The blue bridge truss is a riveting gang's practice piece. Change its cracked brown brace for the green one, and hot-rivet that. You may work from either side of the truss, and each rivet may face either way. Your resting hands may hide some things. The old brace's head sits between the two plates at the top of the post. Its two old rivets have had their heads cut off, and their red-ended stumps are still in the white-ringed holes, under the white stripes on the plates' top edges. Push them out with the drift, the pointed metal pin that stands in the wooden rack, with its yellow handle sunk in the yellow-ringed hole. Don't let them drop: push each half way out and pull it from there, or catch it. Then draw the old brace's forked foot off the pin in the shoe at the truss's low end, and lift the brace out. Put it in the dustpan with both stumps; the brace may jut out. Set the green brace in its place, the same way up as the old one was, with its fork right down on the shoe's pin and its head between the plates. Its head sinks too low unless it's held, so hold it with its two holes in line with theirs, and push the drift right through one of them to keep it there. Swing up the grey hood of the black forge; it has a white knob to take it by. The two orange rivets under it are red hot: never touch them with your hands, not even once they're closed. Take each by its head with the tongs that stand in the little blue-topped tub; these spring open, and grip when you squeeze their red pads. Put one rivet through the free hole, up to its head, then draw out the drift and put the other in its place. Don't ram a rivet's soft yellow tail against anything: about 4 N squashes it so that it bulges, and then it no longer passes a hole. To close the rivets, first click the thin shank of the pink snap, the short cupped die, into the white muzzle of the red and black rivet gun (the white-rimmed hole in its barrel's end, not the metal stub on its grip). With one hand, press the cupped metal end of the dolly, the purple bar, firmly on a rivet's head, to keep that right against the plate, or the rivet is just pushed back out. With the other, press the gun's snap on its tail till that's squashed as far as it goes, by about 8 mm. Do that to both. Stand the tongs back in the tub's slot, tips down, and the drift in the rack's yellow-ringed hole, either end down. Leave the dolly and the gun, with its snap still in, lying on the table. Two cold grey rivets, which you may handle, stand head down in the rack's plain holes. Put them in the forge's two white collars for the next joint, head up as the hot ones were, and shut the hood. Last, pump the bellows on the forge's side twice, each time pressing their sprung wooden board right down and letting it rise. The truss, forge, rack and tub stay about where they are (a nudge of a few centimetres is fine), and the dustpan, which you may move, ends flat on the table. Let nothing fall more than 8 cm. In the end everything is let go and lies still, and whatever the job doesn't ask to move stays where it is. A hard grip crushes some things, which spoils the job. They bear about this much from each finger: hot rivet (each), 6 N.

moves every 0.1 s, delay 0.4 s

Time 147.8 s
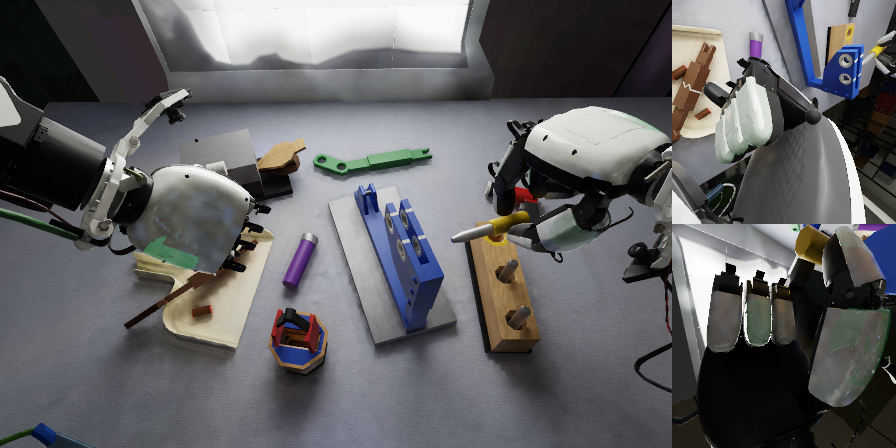C556 R544589309421560490522513403014 L456594315467593518593535486033

L515487512499485488500
L517488513499486488500
L518489514499486488500
L519490515498485488500
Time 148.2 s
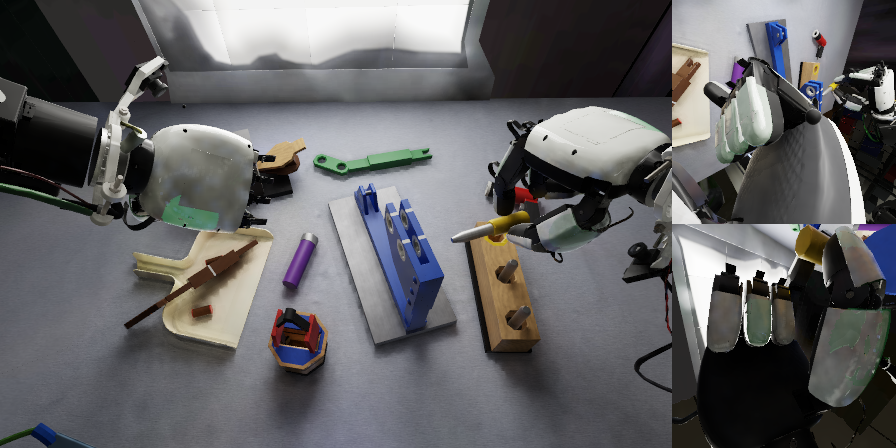C556 R544589309421560490522513403014 L460590318479597510598520507033

L519491516498485488500
L521492517498486488500
L522494518497486489500
L522497519496485490500
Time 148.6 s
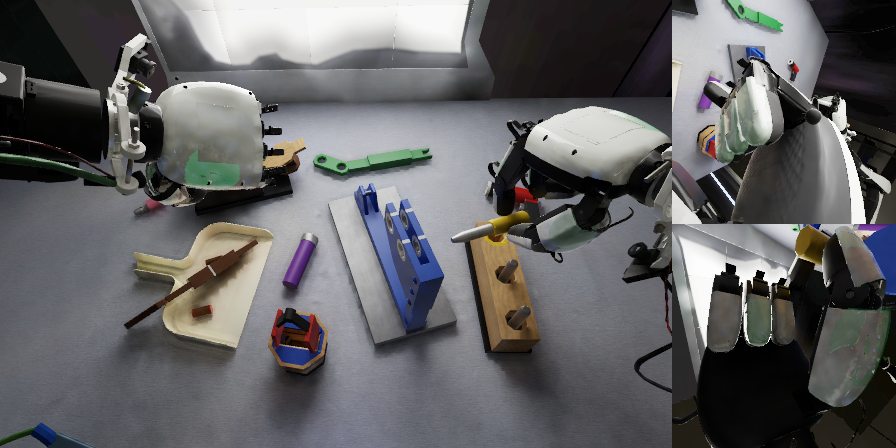C556 R544589309421560490522513403014 L465586323494600504596505528033

L523498520496485490500
L525502520496485490500
L525504521496485491500
L526509521494485492500
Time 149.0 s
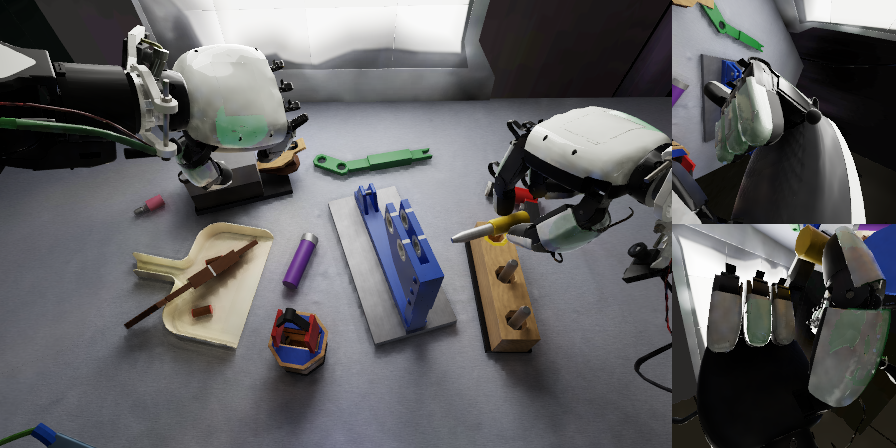C556 R544589309421560490522513403014 L472583329510600499588492548033

L527511521493485492500
L528514522494485493500
L528515521494485494500
L529518520493484494500
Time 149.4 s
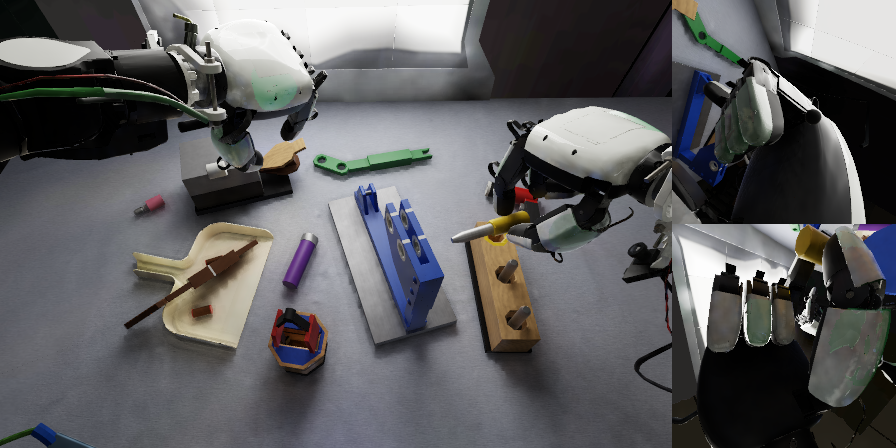C556 R544589309421560490522513403014 L479584336523597496573485567033

L529520520493484494500
L529522519493484494500
L529522518493484495500
L529522516493484496500
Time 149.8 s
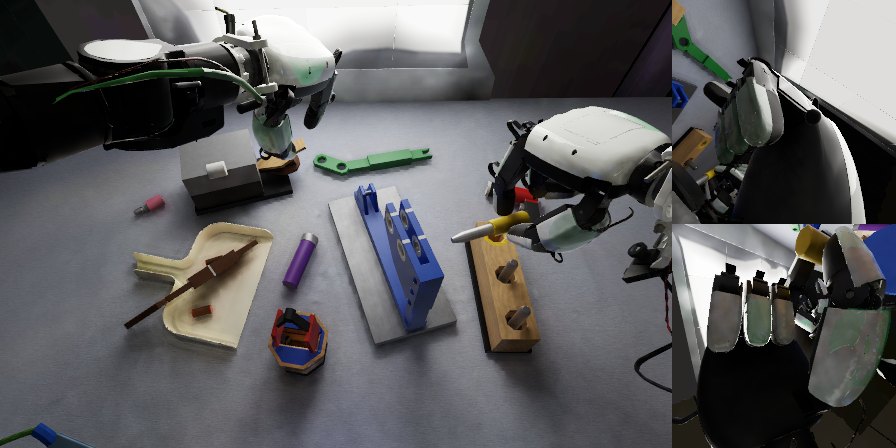C556 R544589309421560490522513403014 L487588345534594494554485583033

L530522514494484495500
L530522513495484495500
L528522511495485496500
L521515506497490498500
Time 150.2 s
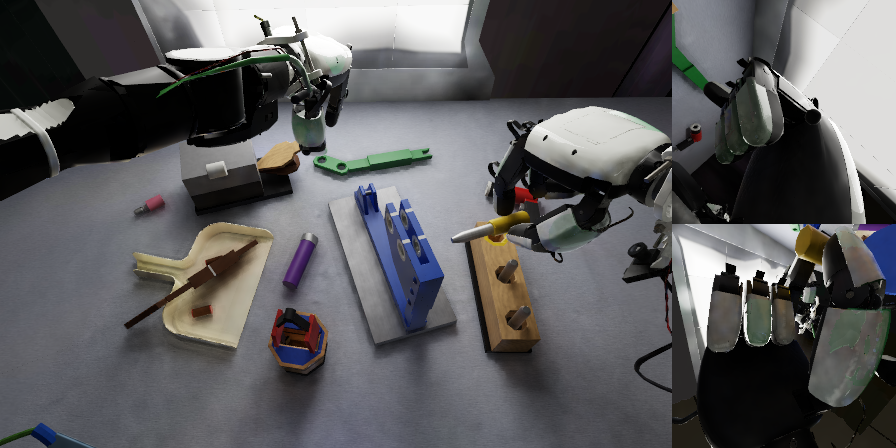C556 R544589309421560490522513403014 L494595353543590495531491595033

L520513504497491498500
L518512505497490497500
L515511506498490497500
L512508503499494498500
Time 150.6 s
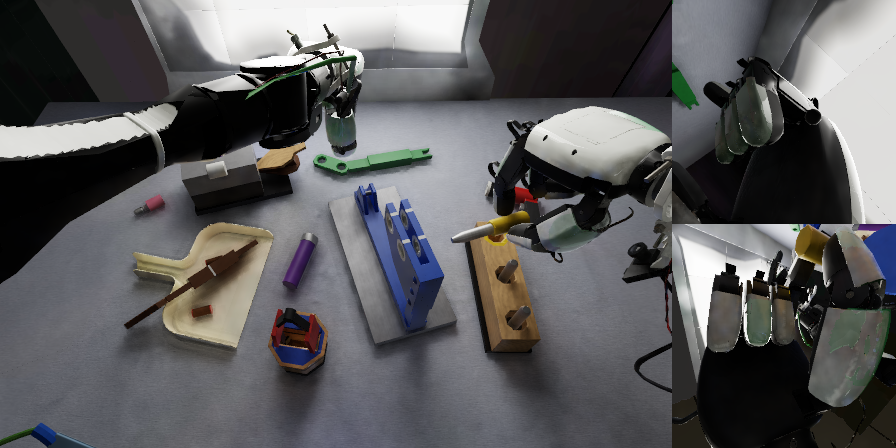C556 R544589309421560490522513403014 L502603358550587499508496600033

L511508501499495499500
L509507501499494499500
L509507501499494499500
L509506501499495498500
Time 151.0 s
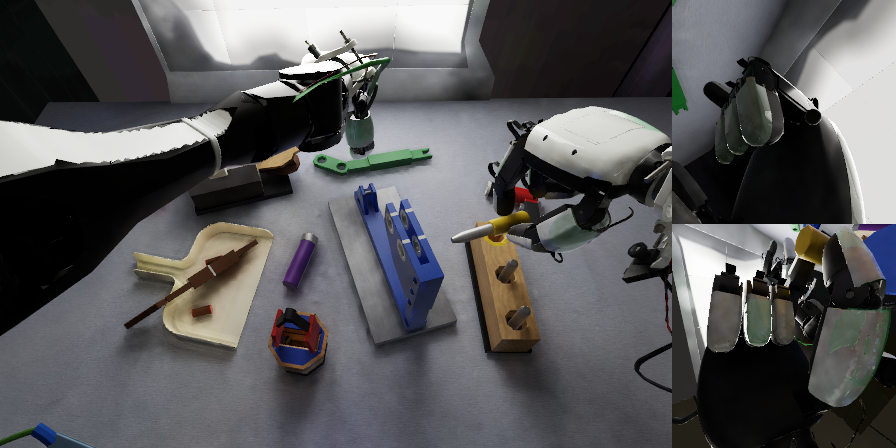C556 R544589309421560490522513403014 L506606360553585503496499600033

L509506502499495498500
L508506502499494499500
L506504501499496499500
L506503499
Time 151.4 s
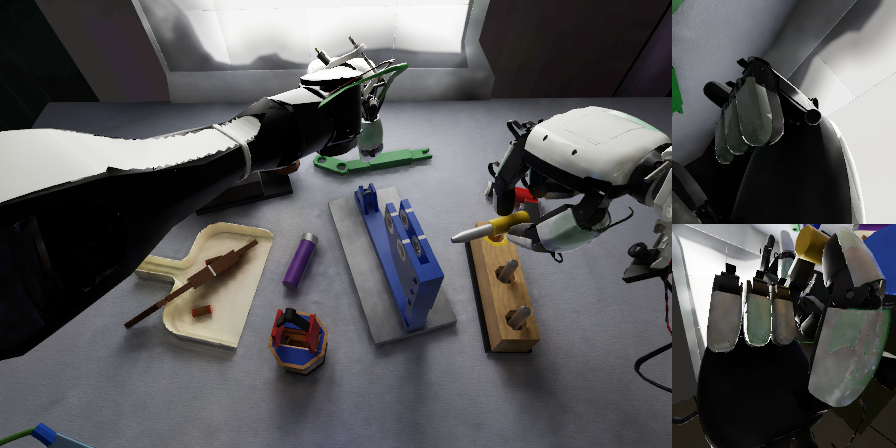C556 R544589309421560490522513403014 L509608361554584507487500599033

L504501499
hold
hold
hold
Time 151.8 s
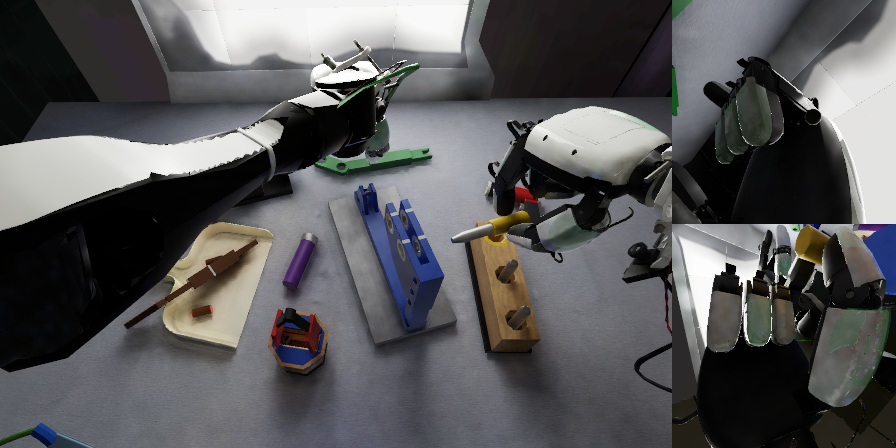C556 R544589309421560490522513403014 L510610362555583509481502598033

L503508499
L506514499500501501500
L507517498
L507511498
L507509498
L506508500
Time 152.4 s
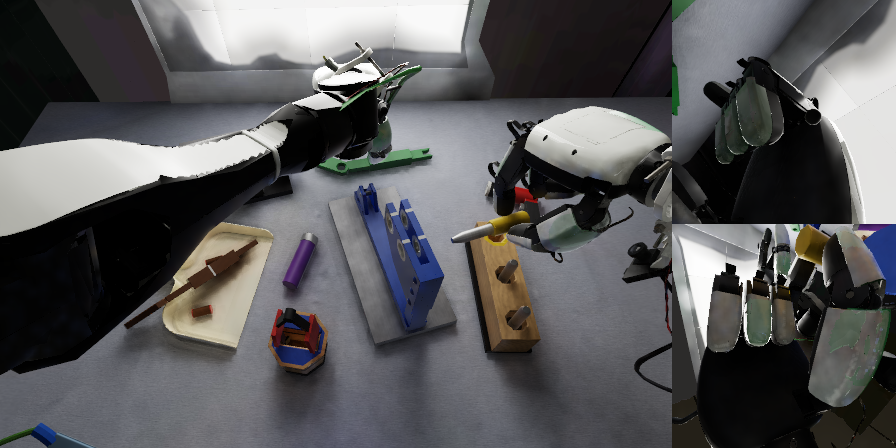C556 R544589309421560490522513403014 L511611362556582509480502598033

L504509500
L504506499
L504506499
L505506500
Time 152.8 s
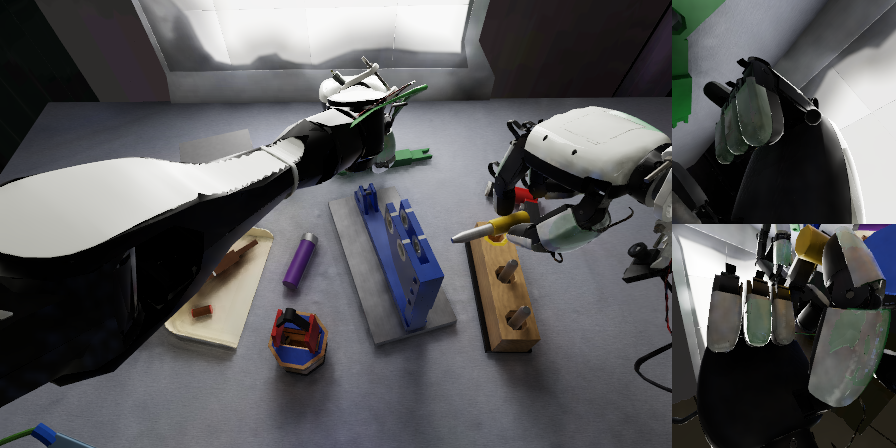C556 R544589309421560490522513403014 L513615362555583509481502598033

L504507500
L503506499
L503504499
L503501499
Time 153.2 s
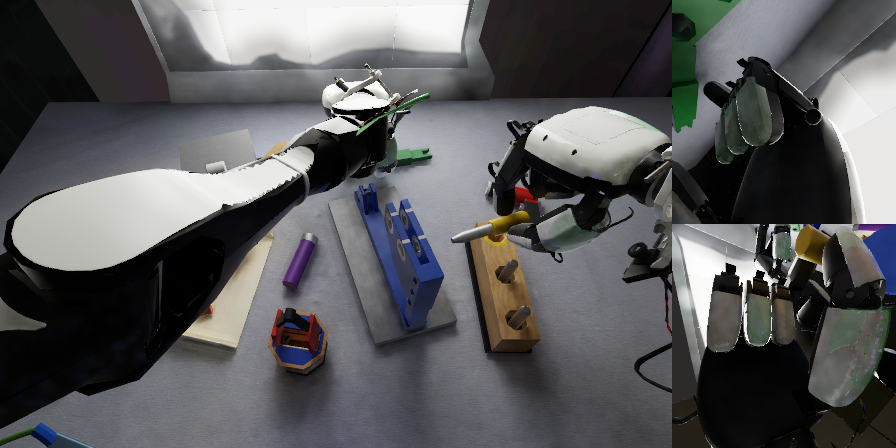C556 R544589309421560490522513403014 L514618362555583509481502598033

L502501499
L501501499
hold
L502501499
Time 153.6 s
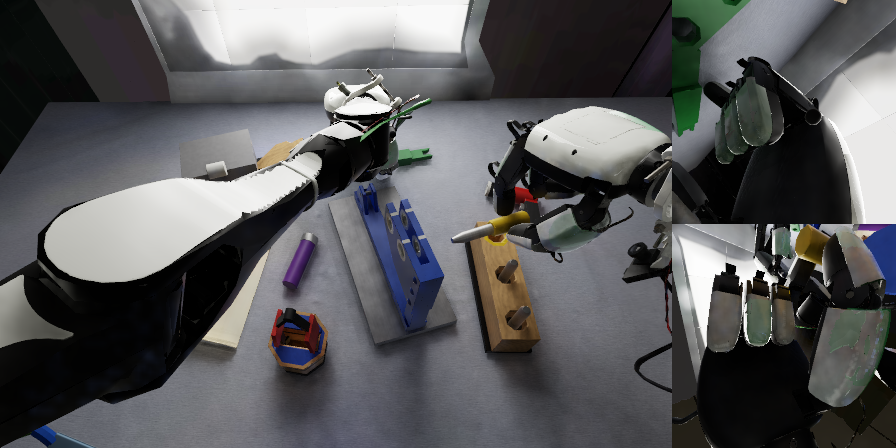C556 R544589309421560490522513403014 L514620362555583509481502598033

L501501499
hold
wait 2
L500503499500501500465
L501505499500501500465
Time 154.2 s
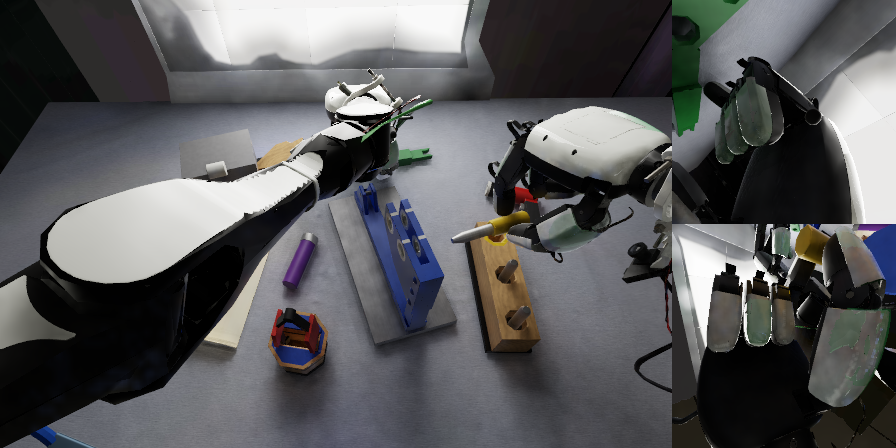C556 R544589309421560490522513403014 L514620362555583509481502598033

L501504499500500500479
L501503498500500500484
L501503497500500500484
L499503498500500500484
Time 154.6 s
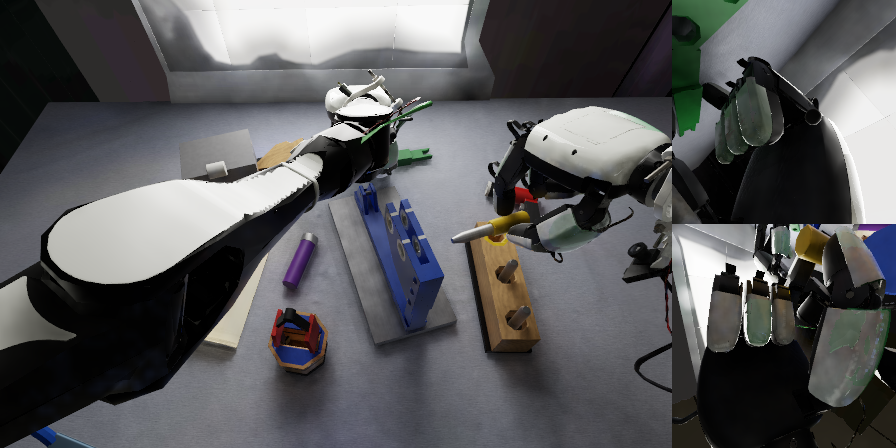C556 R544589309421560490522513403014 L514620362555583509482502598024

L499503498
L499503498
L499503498
L499503499
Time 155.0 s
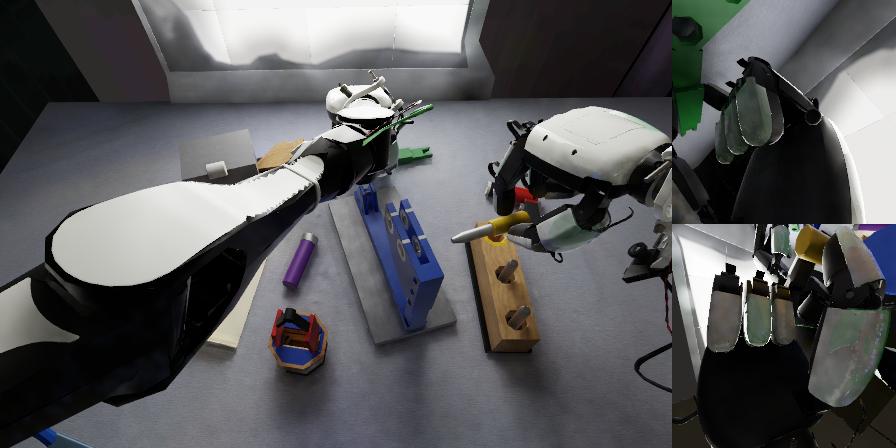C556 R544589309421560490522513403014 L515620362555583510482501598020

L500503499
L500502499
L501503498
L501503498
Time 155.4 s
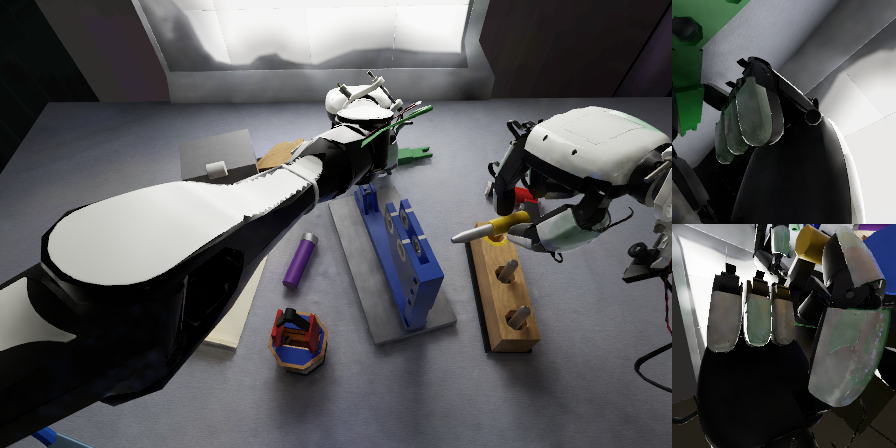C556 R544589309421560490522513403014 L514620362556583510482501598020

L500479498
L499456499
L505439494498495495490
L509428493497489490490
L503434490495485488490
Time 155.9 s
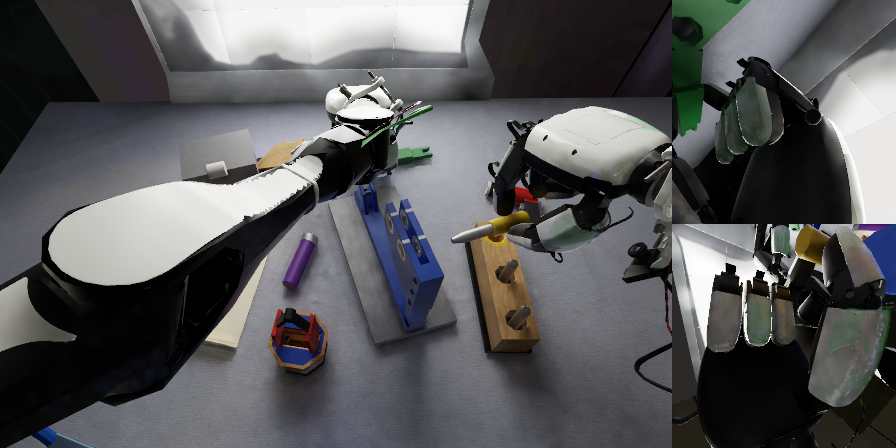C556 R544589309421560490522513403014 L514620361555583509482501598020

L499444488494484488490
L493455488493485489490
L489461488492486489490
L487466490492486489490
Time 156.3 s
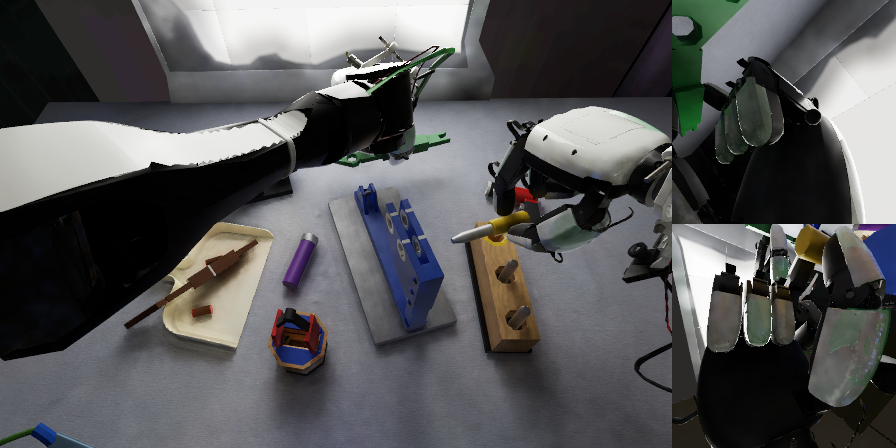C556 R544589309421560490522513403014 L518607355558581506477509597020

L486470492492485489490
L486474493491486489490
L487477493491486489490
L488479495491486489490
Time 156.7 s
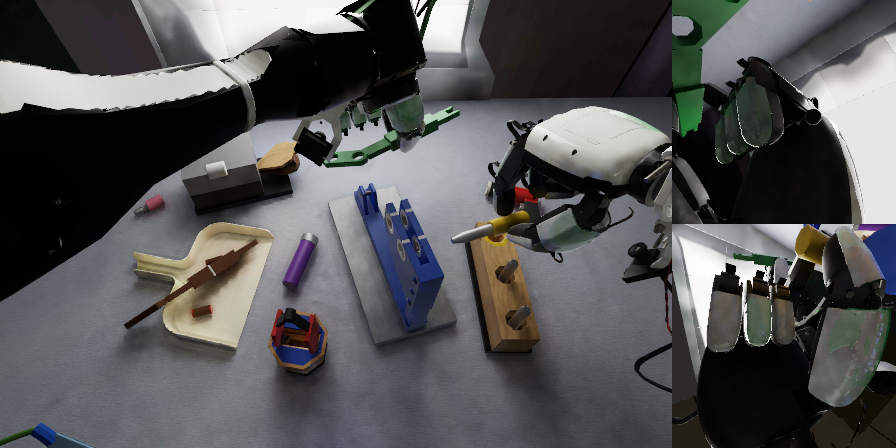C556 R544589309421560490522513403014 L519592347569572508461528587020

L489481495491487489490
L490483496490487489490
L490484496490487489490
L491485497490486489490
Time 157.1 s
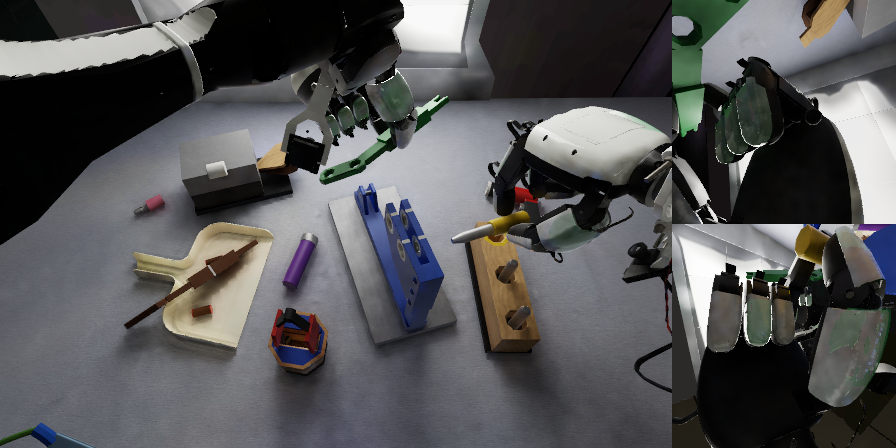C556 R544589309421560490522513403014 L515587341577563511451547573020

L491486498490486490490
L492487499490486490490
L493487500490486490490
L493489500490486490490
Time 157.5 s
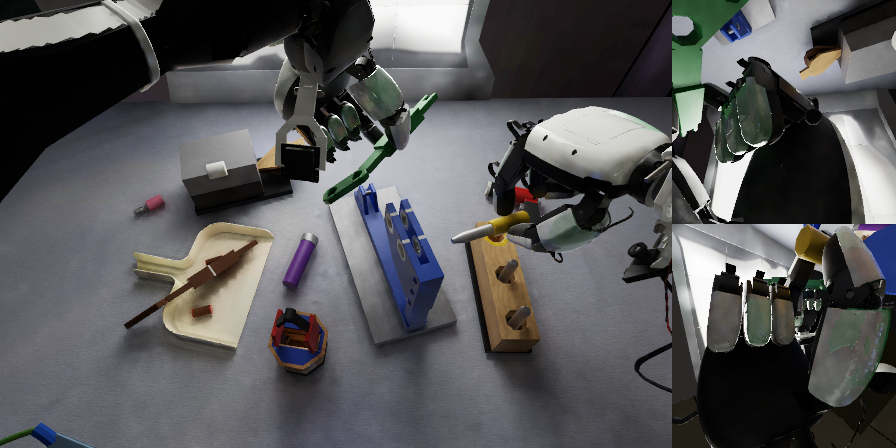C556 R544589309421560490522513403014 L514584336584553514449566555020

L493490500489486490490
L494491500489487490490
L494492501489487491490
L494492501489486491490
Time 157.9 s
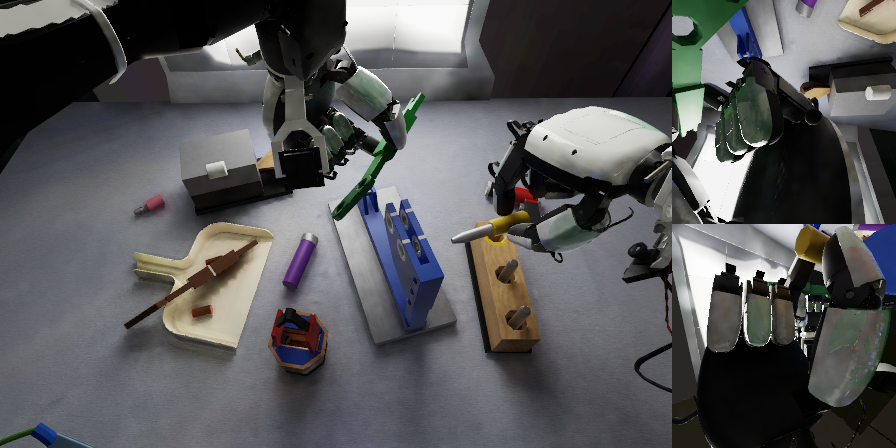C556 R544589309421560490522513403014 L513582332587545520451580534020

L494493501489486491490
L494494501488487491490
L494495501488487492490
L494496502488486493490
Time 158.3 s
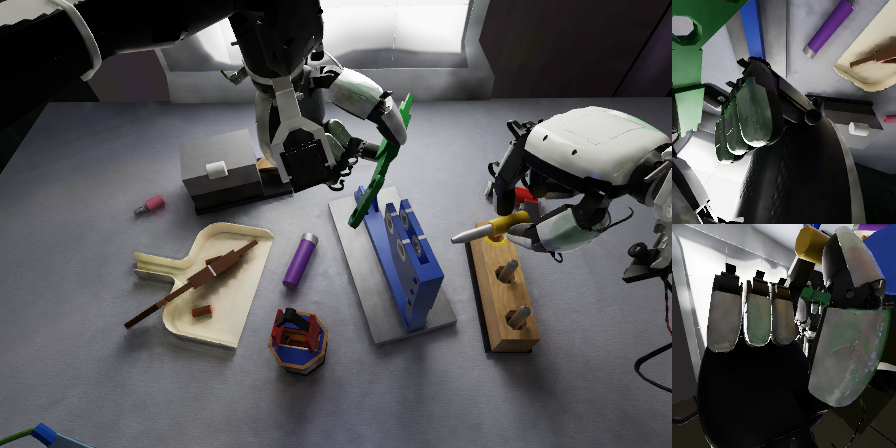C556 R544589309421560490522513403014 L513580330589538526457589514020

L495496501487487492490
L496496502487487492490
L495497503487487493490
L495498502487488494490
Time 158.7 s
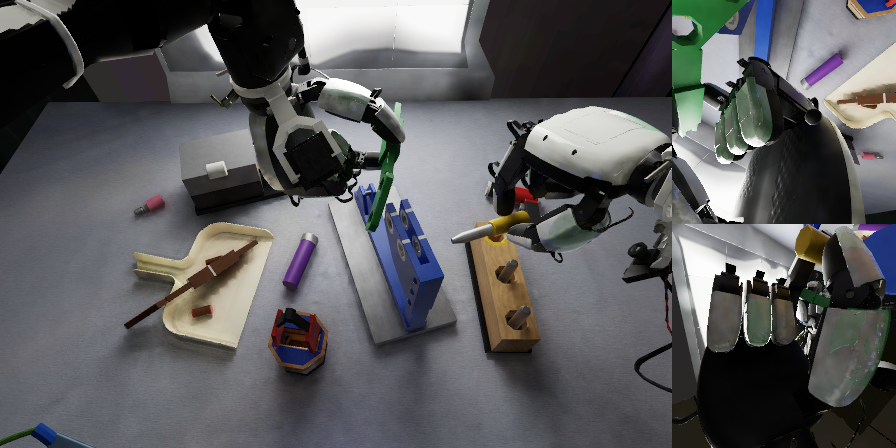C556 R544589309421560490522513403014 L513580328587533536469594488020

L496499501486488494490
L497500501486488494490
L498500500486488494490
L498501500486489494490
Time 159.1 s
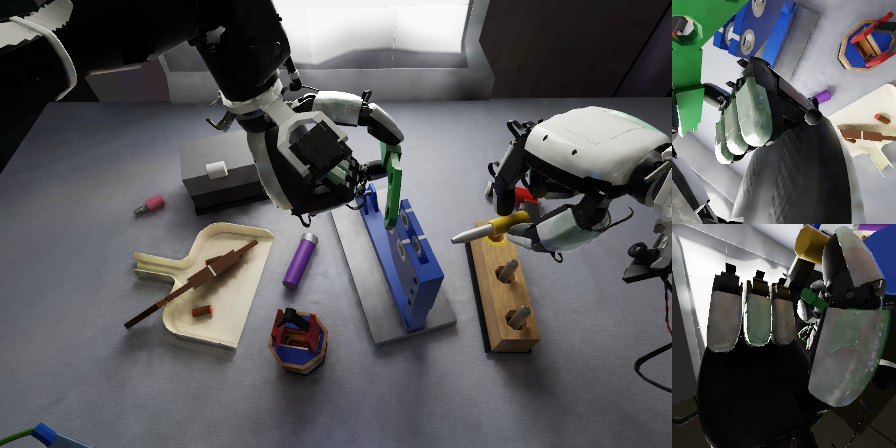C556 R544589309421560490522513403014 L513580327584532544483592465020

L498502499485490494490
L497503500485489495490
L498504499485489496490
L499504497485491496490
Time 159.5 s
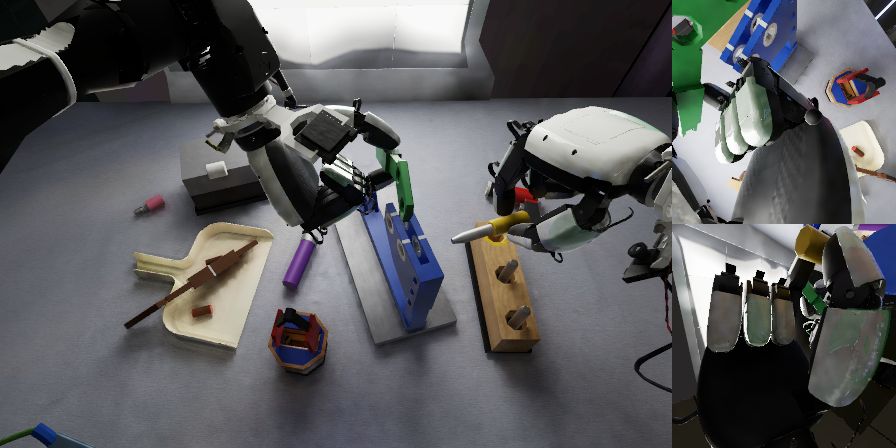C556 R544589309421560490522513403014 L513581325579536549497583444020

L499504497485492496490
L498506500491495497490
L499506502497498499490
L500506503
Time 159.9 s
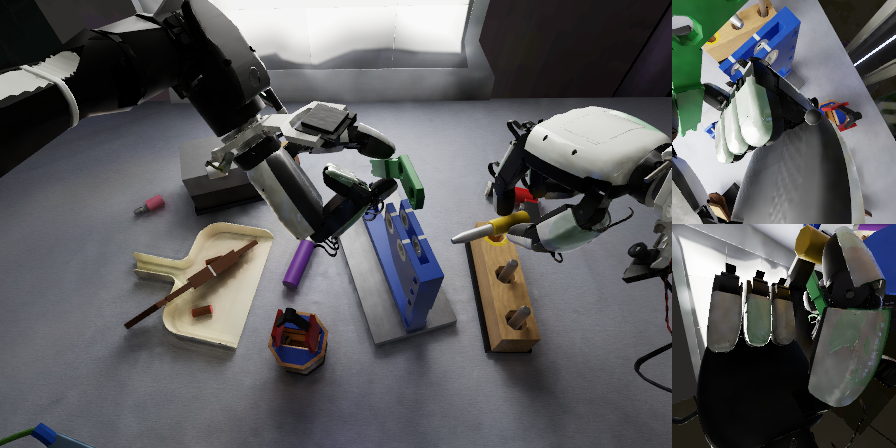C556 R544589309421560490522513403014 L512584324574542552512568428020

L501503503500499499490
L501502503
L501503504500498499490
L500502504
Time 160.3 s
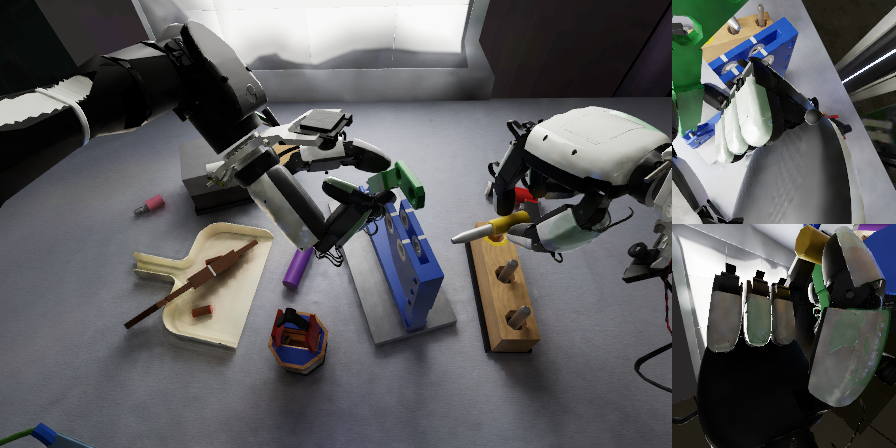C556 R544589309421560490522513403014 L511587322573546551518559421020

L501498504
L500496504
L501494504
L501494505
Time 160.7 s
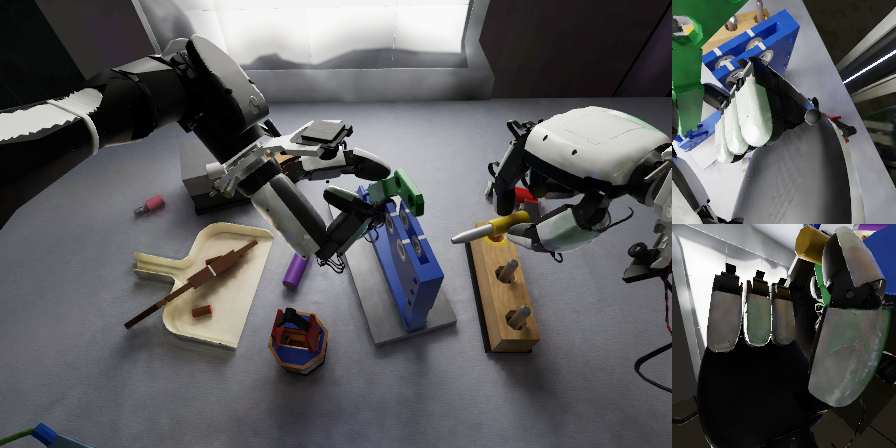C556 R544589309421560490522513403014 L512590322572547551519558420020

L500494505
L501494504
L500495503
L500496503
L500497502
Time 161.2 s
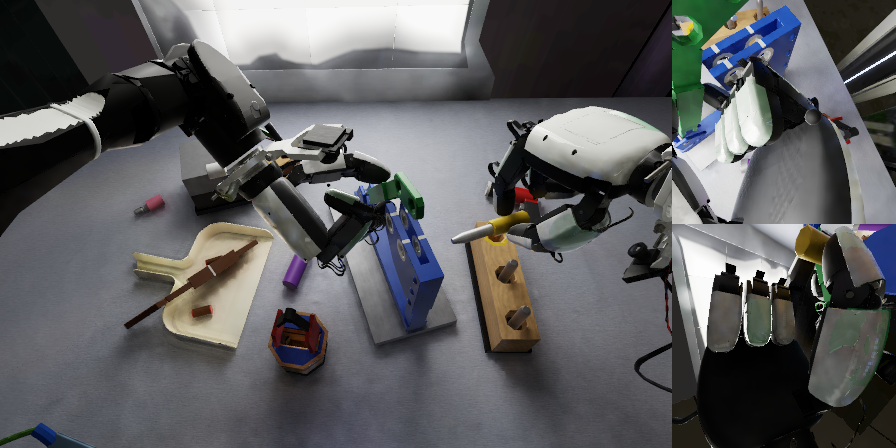C556 R544589309421560490522513403014 L512591322572547551519557420020

hold
hold
hold
L499503502
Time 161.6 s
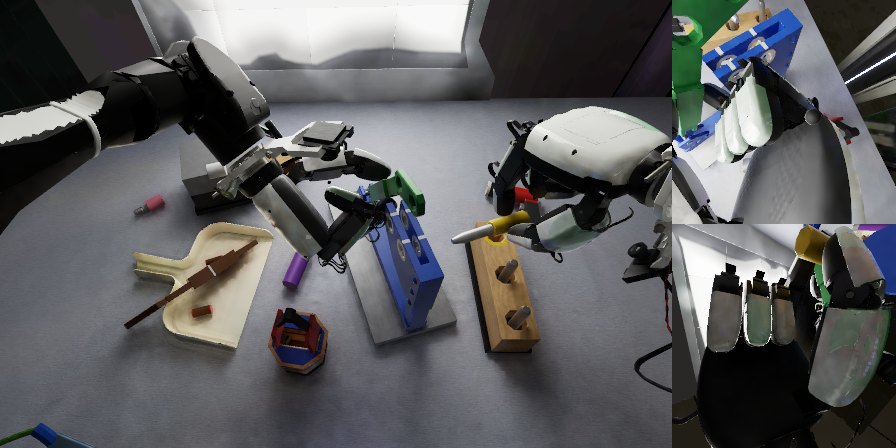C556 R544589309421560490522513403014 L512590322572546551519558421020

L498506504501500499490
L497509506
L498511505501499500490
L499509502
L500507500
L500508501
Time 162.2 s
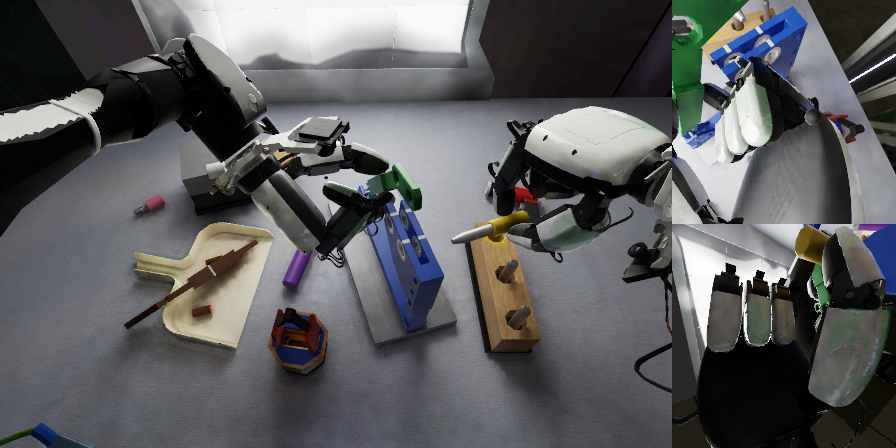C556 R544589309421560490522513403014 L511590324573544553521559422020

L499508502
L499510502501500501490
L499510504
L498509504
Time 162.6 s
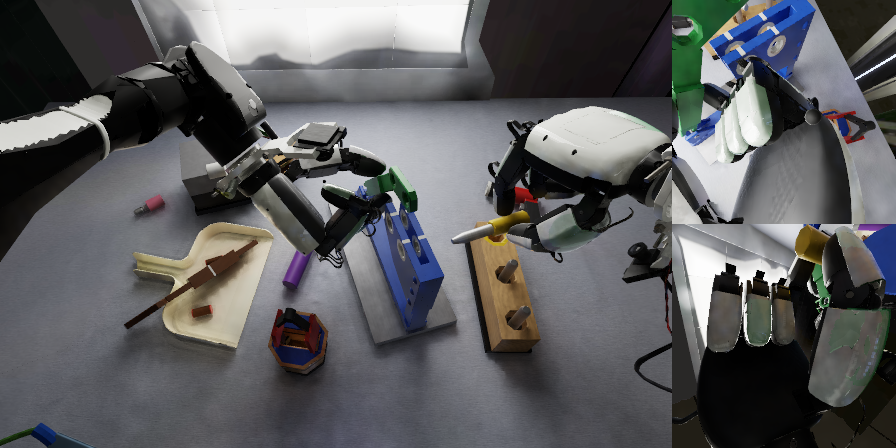C556 R544589309421560490522513403014 L511592326573543553521560423020

L499506504
L500504502
L500502500
L499502500
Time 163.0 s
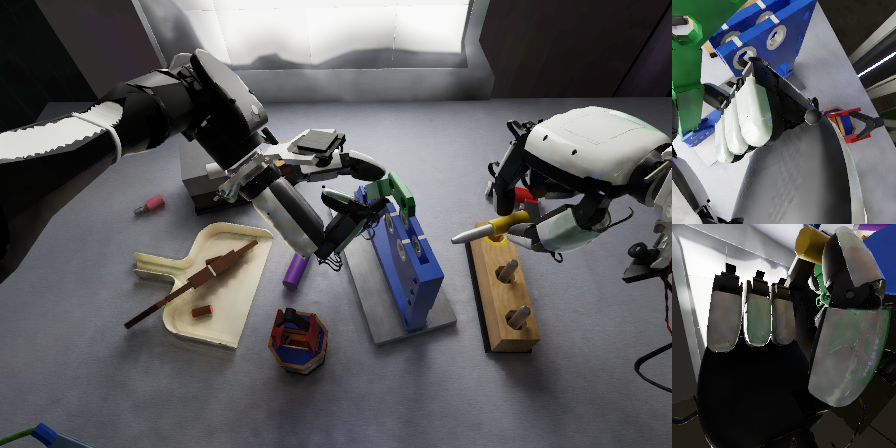C556 R544589309421560490522513403014 L511595326573543553520560423020

L499502500
L499502500
hold
L499502500
